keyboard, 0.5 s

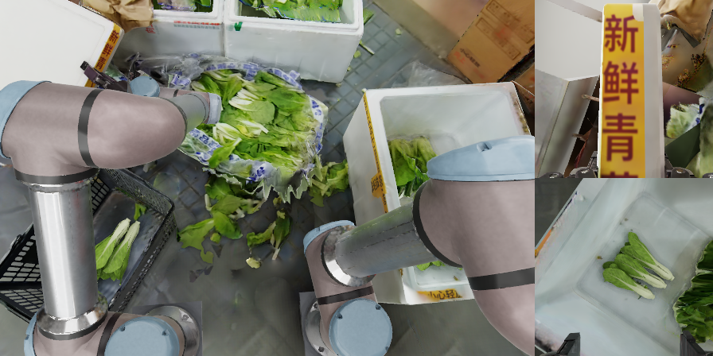R 698 833 190, 0 100 0, -64 -1 77, 87. L -462 954 632, -76 7 65, 27 93 23, 50. Camera 1272, 4 95 31, 100 -5 0

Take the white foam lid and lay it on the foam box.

L> d14 r99 s15 k6 e3 j8 x41
